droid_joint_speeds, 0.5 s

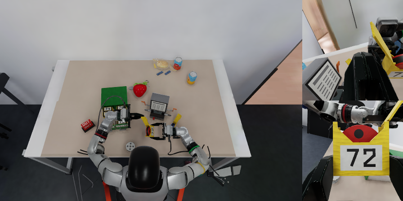R joints -39 -55 42 2 57 -23 62, 249 -21 168, -6 100 5, 96 5 26, 62. L joints -52 50 -26 11 -59 -4 -66, 307 35 236, 3 -99 11, -97 -5 -25, 0. Camera -108 -15 1107, 51 1 -86, 5 -100 2

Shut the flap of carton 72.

[0.00, 0.00, 0.00, 0.00, 0.00, 0.00, 0.01, 0.30, 0.18, 0.19, 0.09, -0.43, -0.13, 0.07, 0.20, 1.00]
